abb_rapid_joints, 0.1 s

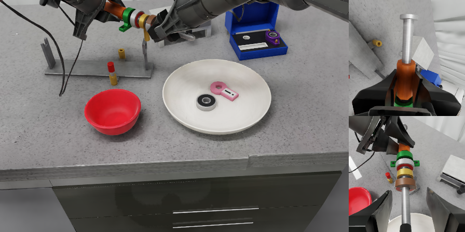R joints 20 101 -86 42 39 -54, 430 -29 151, 48 62 -62, 79 -62 -1, 55. L joints -18 111 -106 -21 47 -62, 500 69 147, 56 -43 -71, 56 -43 71, 24. Camera -133 -34 480, 69 -1 -72, -4 -100 -2
T_ROB_R: MoveAbsJ [20.3,100.6,-85.7,42.0,39.1,-54.3], vmax, fine, tool0;
T_ROB_R: g_MoveTo 55.2;
T_ROB_L: MoveAbsJ [-18.4,111.1,-106.1,-20.7,46.6,-62.1], vmax, fine, tool0;
T_ROB_L: g_MoveTo 23.9;

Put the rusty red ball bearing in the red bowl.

T_ROB_R: MoveAbsJ [21.2,101.7,-87.1,42.7,38.4,-55.4], vmax, fine, tool0;
T_ROB_R: g_MoveTo 56.2;
T_ROB_L: MoveAbsJ [-18.2,111.2,-105.9,-20.6,46.3,-61.9], vmax, fine, tool0;
T_ROB_L: g_MoveTo 0.0;
